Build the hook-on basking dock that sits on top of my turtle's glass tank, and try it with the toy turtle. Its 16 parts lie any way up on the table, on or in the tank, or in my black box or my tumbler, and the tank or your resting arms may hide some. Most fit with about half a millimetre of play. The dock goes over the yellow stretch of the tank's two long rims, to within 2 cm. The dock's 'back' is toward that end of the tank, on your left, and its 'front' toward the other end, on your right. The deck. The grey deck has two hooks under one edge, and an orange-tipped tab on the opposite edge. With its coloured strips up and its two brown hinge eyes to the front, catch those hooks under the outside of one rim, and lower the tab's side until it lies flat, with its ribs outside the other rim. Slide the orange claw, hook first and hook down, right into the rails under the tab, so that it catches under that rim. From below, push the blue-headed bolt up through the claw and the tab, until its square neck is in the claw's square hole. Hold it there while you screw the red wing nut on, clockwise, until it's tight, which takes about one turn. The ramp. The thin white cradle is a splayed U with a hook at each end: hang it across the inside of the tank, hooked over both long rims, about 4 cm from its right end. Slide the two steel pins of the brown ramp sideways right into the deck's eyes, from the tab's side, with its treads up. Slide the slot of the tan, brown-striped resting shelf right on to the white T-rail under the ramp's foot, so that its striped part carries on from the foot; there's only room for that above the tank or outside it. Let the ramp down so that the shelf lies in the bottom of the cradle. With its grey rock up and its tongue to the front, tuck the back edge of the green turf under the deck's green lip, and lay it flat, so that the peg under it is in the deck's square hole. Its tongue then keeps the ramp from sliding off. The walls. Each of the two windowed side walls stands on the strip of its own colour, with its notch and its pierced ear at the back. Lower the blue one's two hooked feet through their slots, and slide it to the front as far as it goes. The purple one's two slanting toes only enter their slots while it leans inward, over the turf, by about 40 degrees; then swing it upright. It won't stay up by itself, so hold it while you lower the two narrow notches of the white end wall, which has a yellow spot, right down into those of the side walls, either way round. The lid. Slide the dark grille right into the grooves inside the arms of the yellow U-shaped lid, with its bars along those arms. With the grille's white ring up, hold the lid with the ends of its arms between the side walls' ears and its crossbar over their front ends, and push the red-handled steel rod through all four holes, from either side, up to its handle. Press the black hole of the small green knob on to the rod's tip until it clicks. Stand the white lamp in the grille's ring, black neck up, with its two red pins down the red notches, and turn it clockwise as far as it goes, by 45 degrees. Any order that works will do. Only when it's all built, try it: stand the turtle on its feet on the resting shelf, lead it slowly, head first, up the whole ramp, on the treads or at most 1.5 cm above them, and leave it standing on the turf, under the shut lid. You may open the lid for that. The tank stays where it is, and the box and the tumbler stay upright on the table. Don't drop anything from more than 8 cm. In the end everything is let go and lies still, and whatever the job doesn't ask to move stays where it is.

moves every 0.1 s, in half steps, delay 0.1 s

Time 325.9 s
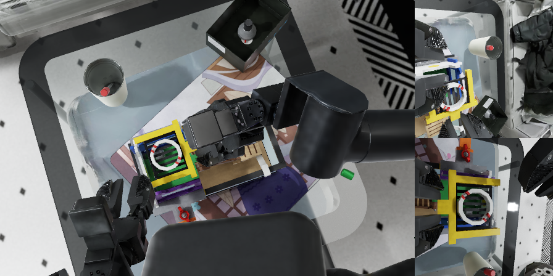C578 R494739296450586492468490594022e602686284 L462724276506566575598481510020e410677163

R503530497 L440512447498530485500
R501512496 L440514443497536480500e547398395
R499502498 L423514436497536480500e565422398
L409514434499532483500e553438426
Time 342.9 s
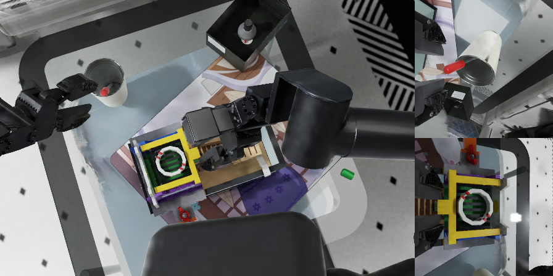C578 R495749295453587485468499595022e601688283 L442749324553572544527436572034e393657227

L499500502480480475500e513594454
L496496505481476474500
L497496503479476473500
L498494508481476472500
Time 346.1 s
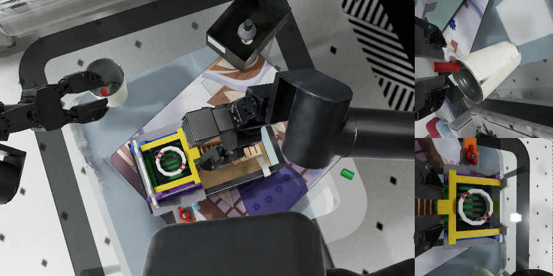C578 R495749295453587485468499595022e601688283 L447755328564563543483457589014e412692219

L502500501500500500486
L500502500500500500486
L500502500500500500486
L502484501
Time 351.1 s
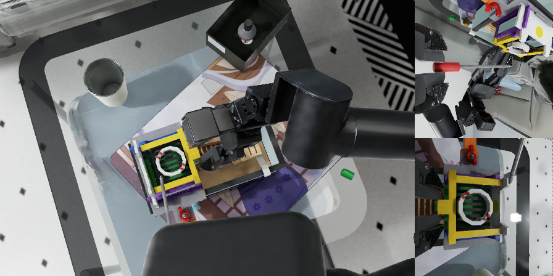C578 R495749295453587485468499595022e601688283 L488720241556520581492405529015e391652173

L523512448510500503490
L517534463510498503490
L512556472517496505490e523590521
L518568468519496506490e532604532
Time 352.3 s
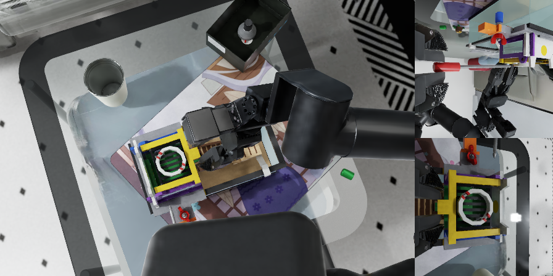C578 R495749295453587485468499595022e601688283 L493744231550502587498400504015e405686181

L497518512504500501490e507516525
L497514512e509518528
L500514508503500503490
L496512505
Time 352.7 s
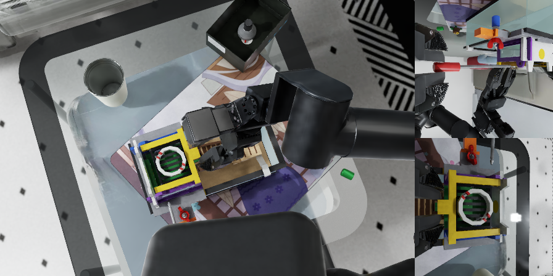C578 R495749295453587485468499595022e601688283 L492747233549501587499400501015e407688184

L498512506
L498510506502500501490
L499506504e506510516
Le504506514
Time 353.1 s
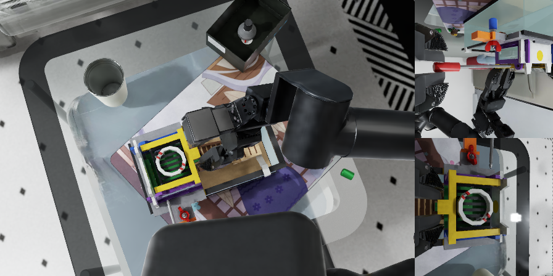C578 R495749295453587485468499595022e601688283 L492749234549500587499400500015e407690185

hold
hold
hold
L496500505500494500490
L492498514502490501490
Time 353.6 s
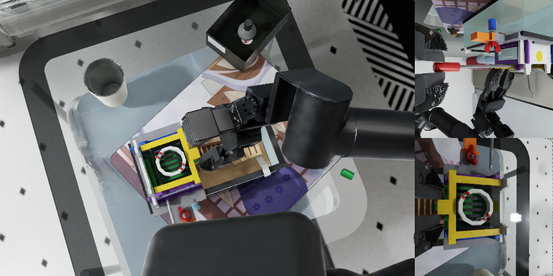C578 R495749295453587485468499595022e601688283 L491749234548500588500400500015e408690187

L494498515501494498490
L496500513
L494500513
L494500513e497502518
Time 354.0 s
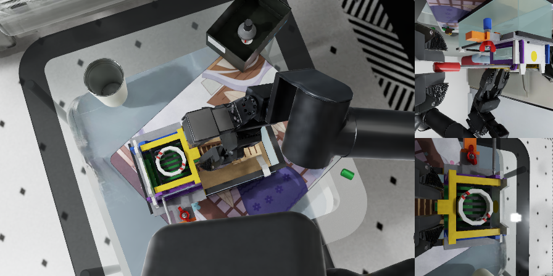C578 R495749295453587485468499595022e601688283 L491749237546499589499400500015e408691187

L494500513e498502520
L497500512
L497500512
L497500510
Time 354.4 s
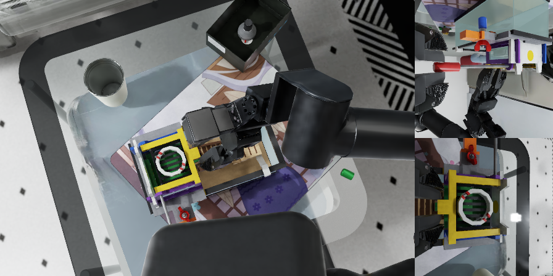C578 R495749295453587485468499595022e601688283 L489749239545499589499400500015e408691190

L498500506
hold
hold
hold
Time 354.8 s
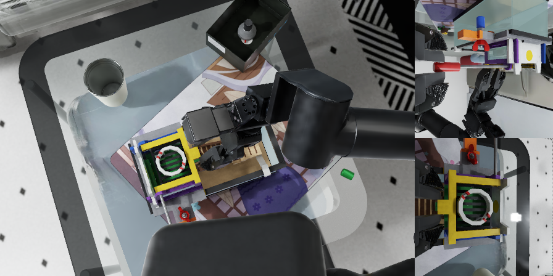C578 R495749295453587485468499595022e601688283 L489749240545499589499400500015e407690190

L494500513
L490500528
L487500538
L485500537
L485500537
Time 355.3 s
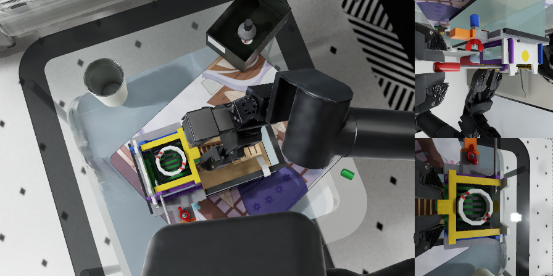C578 R495749295453587485468499595022e601688283 L487749246546499589498400500015e405689192

L484500539
L484500539
L484498539
L485498535
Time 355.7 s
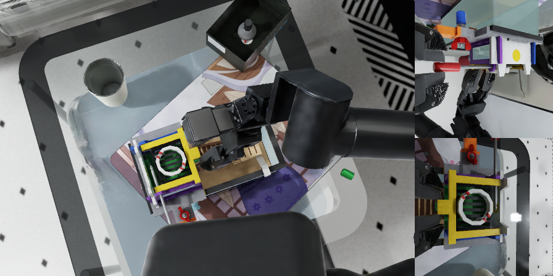C578 R495749295453587485468499595022e601688283 L485749253546499589498400500015e404687195

L486498533
L490500526
L492500521
L494500515
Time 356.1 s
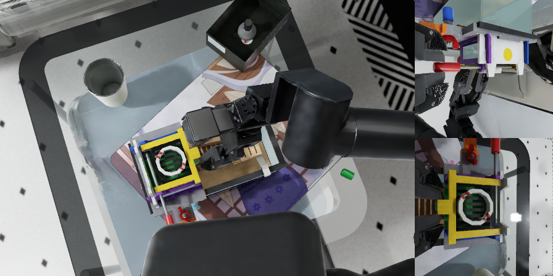C578 R495749295453587485468499595022e601688283 L483749258545499589498400500015e403686197

L492500514
L492500514
L493500517
L494500515
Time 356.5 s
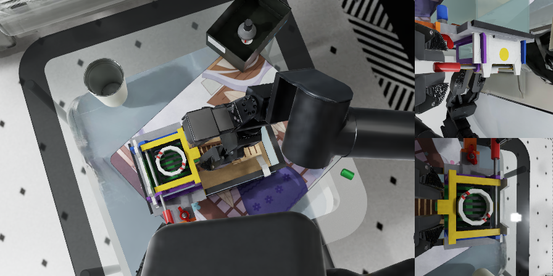C578 R495749295453587485468499595022e601688283 L482749261546499589498400500015e402686198

L494500515
L492500514
L491500516
L494500513
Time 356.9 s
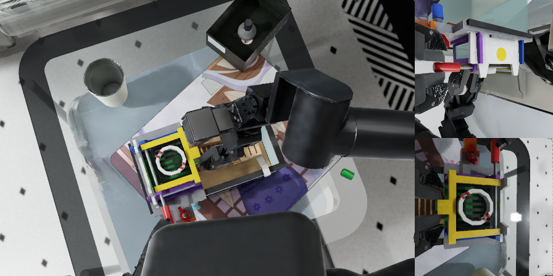C578 R495749295453587485468499595022e601688283 L481749263546499589498400500015e402685199

L496500505
L497500503
L497500503
L497500503
L497500503
hold
L496500507
L494500513
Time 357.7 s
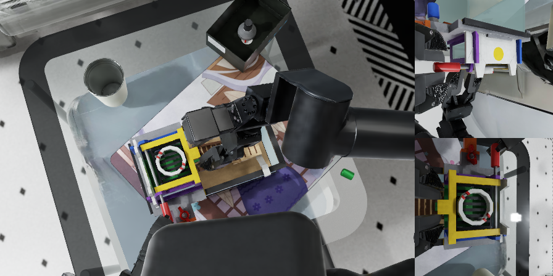C578 R495749295453587485468499595022e601688283 L481749264545499589498400500015e401685199

L494500513
L494500513
L494500513
L494500513
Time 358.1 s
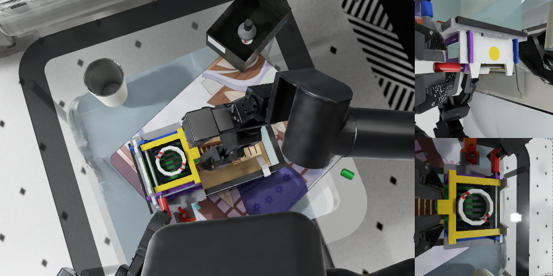C578 R495749295453587485468499595022e601688283 L480749267545499589499400500015e401684200

L498500508
hold
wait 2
R500500500500500500515
R500500500500500500515
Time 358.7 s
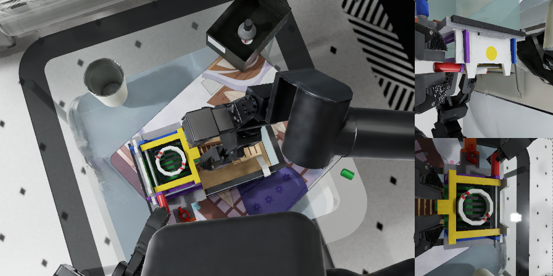C578 R495749295453587485468499595022e601688283 L480749267545499589499400500015e401684200

R500500500500500500513
R500500500500500500507
hold
hold
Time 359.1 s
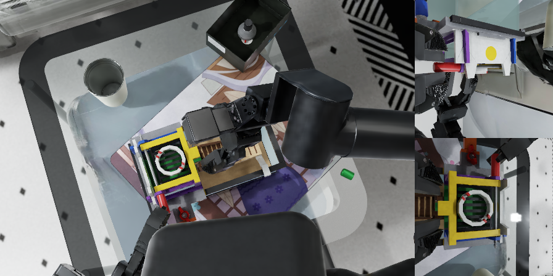C578 R495749295453587485468499595036e601688283 L480749268545499589499400500015e401684200

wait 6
R506488502
R509478505
R519458512
R527442514
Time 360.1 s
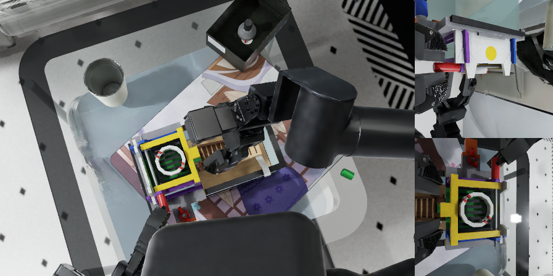C578 R498745294453587484467500595036e603686283 L480749268545499589499400500015e401684200

R547460512502506494500
R563486504501512490500
R570498495499514489500
R568498495499516489500
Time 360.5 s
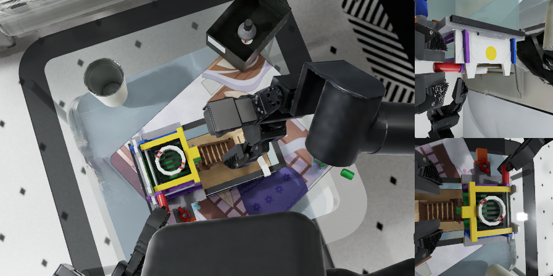C578 R510741295458590487474502597036e610681282 L480749268545499589499400500015e401684200

R570498495499516489500
R568498495498514491500
R570500495499514489500
R572500496499514489500
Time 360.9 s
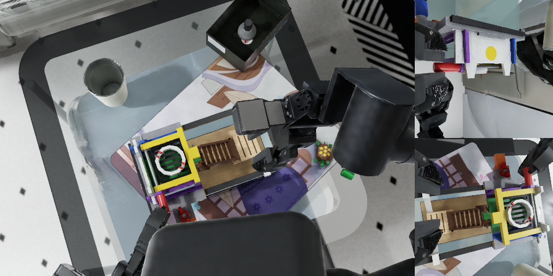C578 R524741294464593490485505599036e618678276 L480749268545499589499400500015e401684200

R570498495497514489500
R570498497497516489500
R570500497499516489500
R572500496499516489500
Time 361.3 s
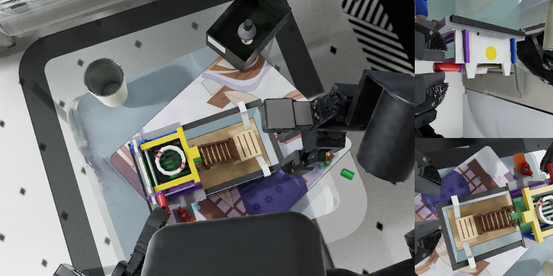C578 R539741293470595492496508600036e625673270 L480749268545499589499400500015e401684200

R570510495500516487500
R570520497500516487500
R566524494499516489500
R557536496500518487500
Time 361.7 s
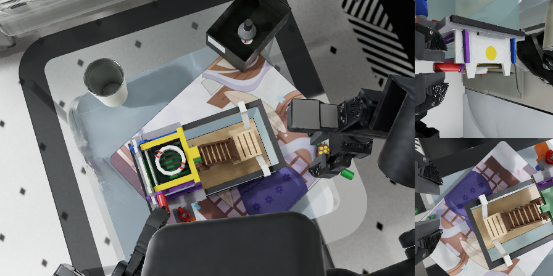C578 R553744292477597494508508599036e630670264 L480749268545499589499400500015e401684200

R551550496500518487500e509502478
R547554497501516490500e507504477
R546558501501516490500
R540562497501518490500
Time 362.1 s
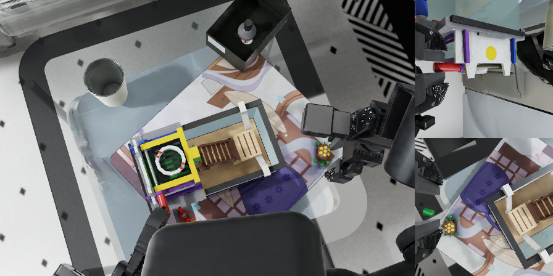C578 R562754292484599497520506598036e631672258 L480749268545499589499400500015e401684200

R537564496501518490500
R539564495499516489500
R541564495500516487500
R537560496501516490500
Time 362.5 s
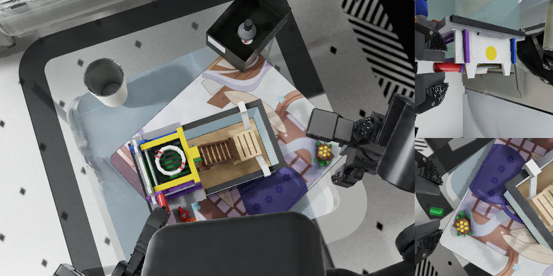C578 R570767291492600500532503595036e630677253 L480749268545499589499400500015e401684200

R522538496500510494500
R520530497500508494500e497506497
R520530504502508494500e496506499
R520530504501508496500
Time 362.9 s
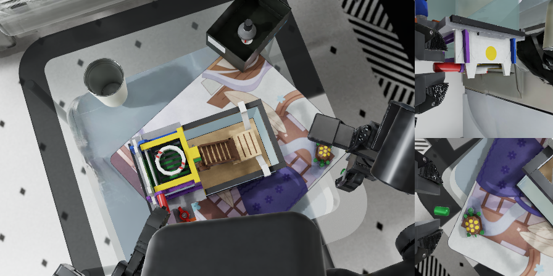C578 R574775290496600500538501592036e629680251 L480749268545499589499400500015e401684200

R516524503501506496500
R515520500501504496500
R510516501501504496500
R510514501
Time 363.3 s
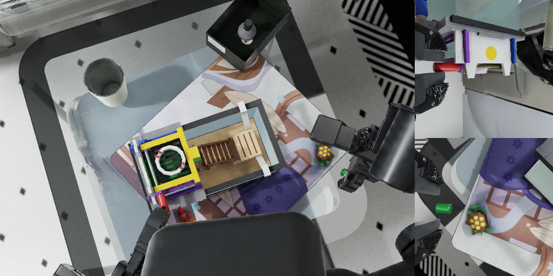C578 R576779290498600501541500591036e628681249 L480749268545499589499400500015e401684200

R510514503501504498500
R512514503501504498500
R510514503501504498500
R507508504
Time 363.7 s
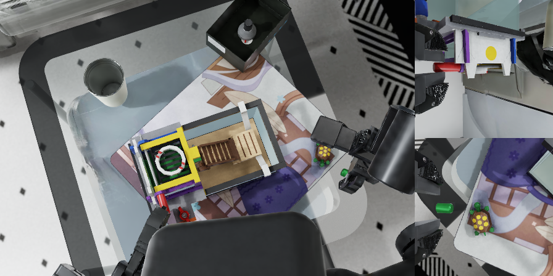C578 R578781290499600501543500590036e627682249 L480749268545499589499400500014e401684200

R503502503
hold
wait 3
R501524502
R501546502501502498500
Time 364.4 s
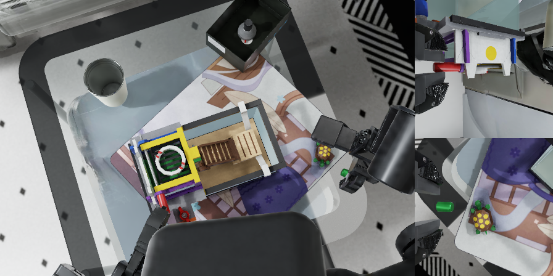C578 R578783291499600501544499590036e626683248 L480749268545499589499400500014e401684200

R502542499
R500528500
R501522502
R499524502
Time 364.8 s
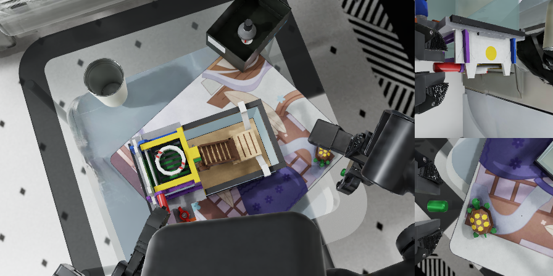C578 R578790290500600501544499590036e625686248 L480749268545499589499400500014e401684200

R501514502
R499504502
R499500504500500500464
R499500502500500500464
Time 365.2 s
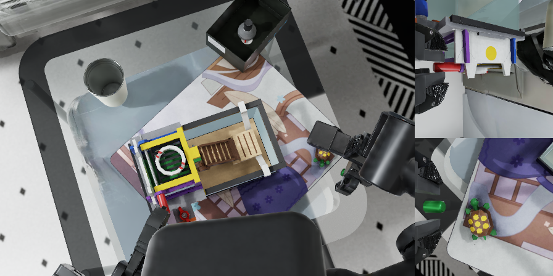C578 R578792290500600501544499590027e624686248 L480749268545499589499400500014e401684200

R499500502500500500473
R500500500500500500483
R500500500500500500483
R500500500500500500483
R500484500
R500466500
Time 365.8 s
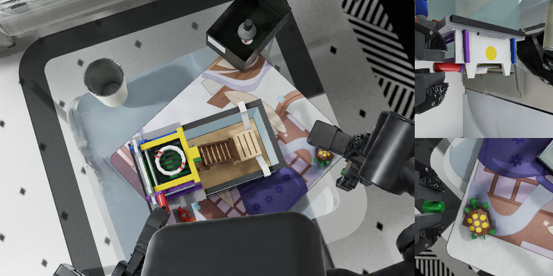C578 R578791290501600501545499590018e625686248 L480749268545499589499400500014e401684200

R498456501
R496456501
R496472499
R498490499e506490508
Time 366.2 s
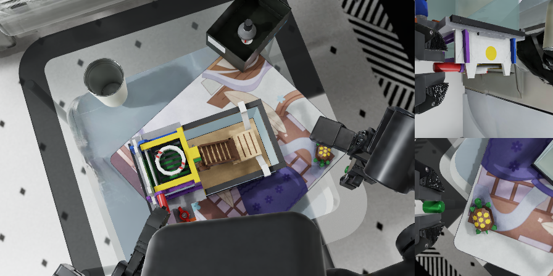C578 R578783291500600501544498590018e626684249 L480749268545499589499400500014e401684200

Re504492507
R500498506
R499500504
hold
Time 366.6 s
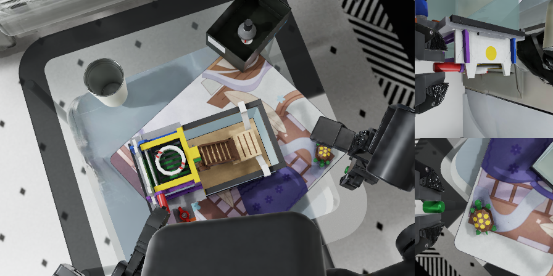C578 R578783290500600501544499590018e627683249 L480749268545499589499400500014e401684200

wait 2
R475460507494506513490
R450420513486514525490
R441400524487516530490
R441400522489516530490
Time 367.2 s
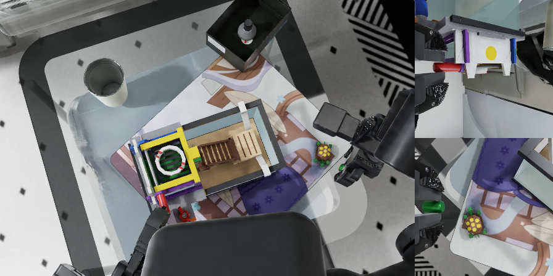C578 R570771291486599492550514585018e628681251 L480749268545499589499400500014e401684200

R439400522489516530490
R444400529490516528490
R448402535488518528490
R448404535488518528490
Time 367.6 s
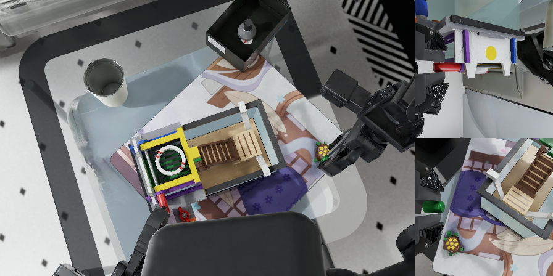C578 R556750292462591484554536576018e628678256 L480749268545499589499400500014e401684200

R439422532486518527490
R428436531484518527490
R426462524483514524490e485500537
R431484523486510521490e485496537
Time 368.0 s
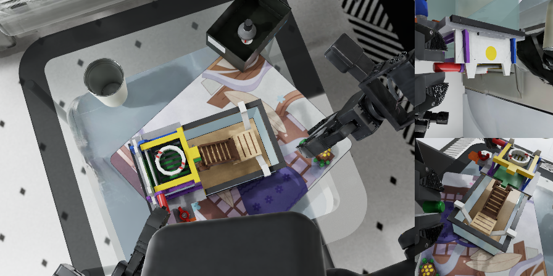C578 R541737297443580479553555565018e626678263 L480749268545499589499400500014e401684200

R435492516485508516490
R430494513484506518490
R428498519484506518490e471512533
R428498517484506518490e475504534
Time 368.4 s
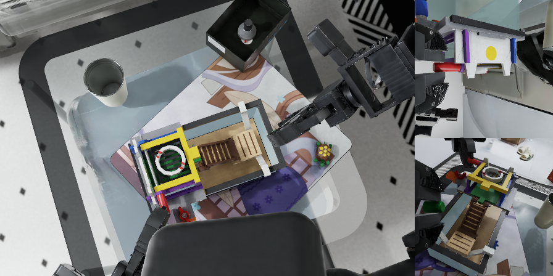C578 R527736301432569474548568555018e621680269 L480749268545499589499400500014e401684200

R459500511491504510490
R454500507490504512490
R438496513487506515490
R427498516484506518490e466512530
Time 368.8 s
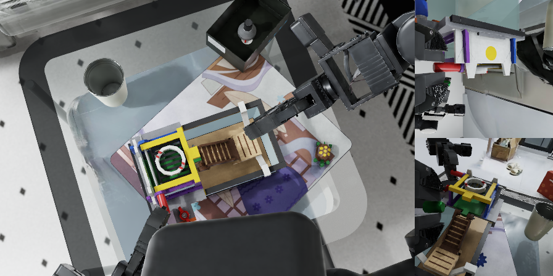C578 R516736303425560471543577548018e616682274 L480749268545499589499400500014e401684200

R455498512490504512490e486492525
R459502511489504509490
R440500512485506514490
R427498516484508518490
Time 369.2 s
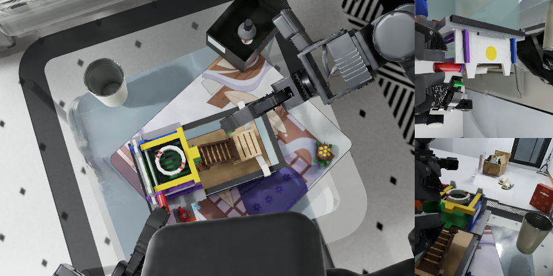C578 R504735305418549469536585539018e609685278 L480749268545499589499400500014e401684200

R457500512491504510490e475506516
R457504512491504510490e472504519
R444508515485504514490
R430514513482504518490
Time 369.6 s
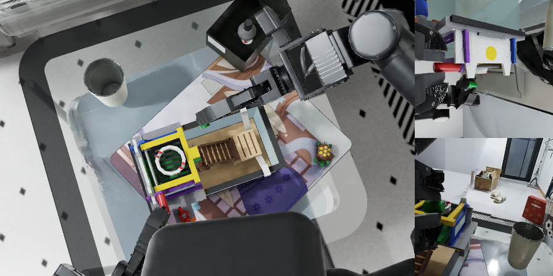C578 R493736308413538468528591530018e601689281 L480749268545499589499400500014e401684200

R457510512489504509490
R461514513489504509490
R447520516485502514490
R434528512482502518490
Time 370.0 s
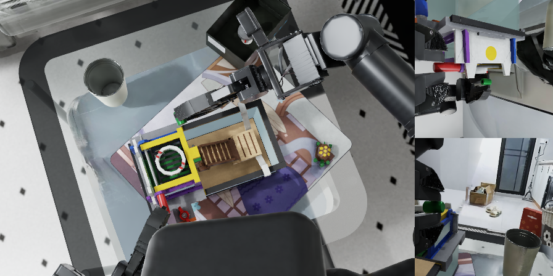C578 R482739310409526467520596520018e590692284 L480749268545499589499400500014e401684200

R459518511489502509490
R466520511490502507490
R458520515488502513490
R454524509486502511490
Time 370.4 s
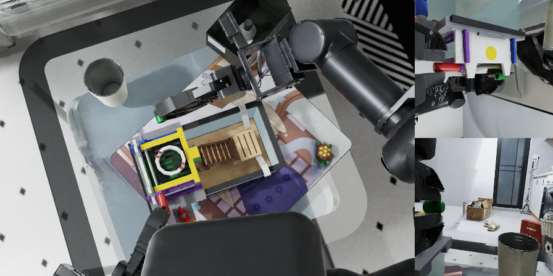C578 R472743312407514466510599511018e577692288 L480749268545499589499400500014e401684200

R468522511490502505490
R476516512492502506490
R485510508
R489510501498502501490
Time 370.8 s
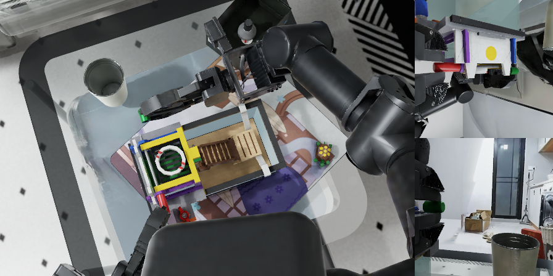C578 R466747314406508466506600505018e564691290 L480749268545499589499400500014e401684200

R490508497497502503490
R488508492494500505490
R489508495494500505490
R488508497
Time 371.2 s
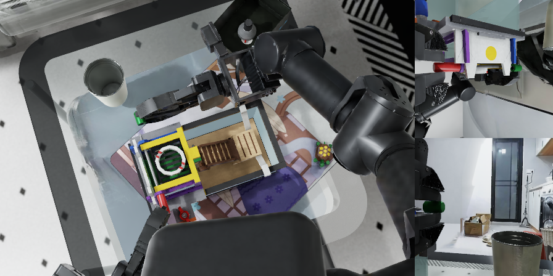C578 R464748312406503466503600502018e558690290 L480749268545499589499400500014e401684200

R491508495497500503490
R493504496
R496504499
hold
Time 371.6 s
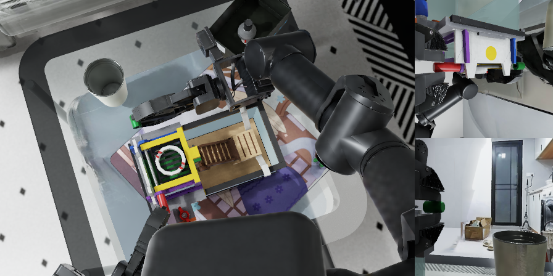C578 R463749311406502466501600501018e553689290 L480749268545499589499400500014e401684200

hold
hold
R504498495
R505498489
R505496483
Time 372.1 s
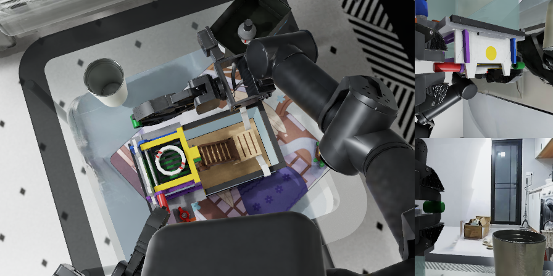C578 R464750311406503466502600501018e556691289 L480749268545499589499400500014e401684200

R501494484
R502496486
R502498486
R502498486
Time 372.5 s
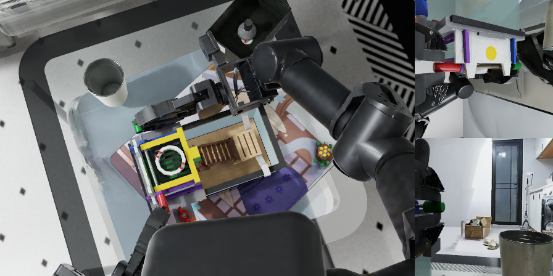C578 R464749308406502466502600501018e561693288 L480749268545499589499400500014e401684200

R501496490
R501498496
hold
hold
